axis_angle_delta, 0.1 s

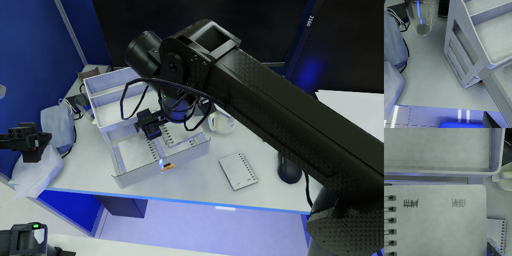R 272 13 246, 39 15 -91, 54 -84 10, 81. L 157 275 295, 72 0 -70, 8 -99 9, 88. Camera -37 -57 616, 62 7 -78, 12 -99 0

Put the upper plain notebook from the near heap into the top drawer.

right position: -0.1 1.0 -0.2; rotation: -0.46 -0.21 -0.86 1.5; gripper: 7.1
left position: 0.0 0.0 0.0; rotation: -0.91 0.14 -0.40 0.1; gripper: 8.9
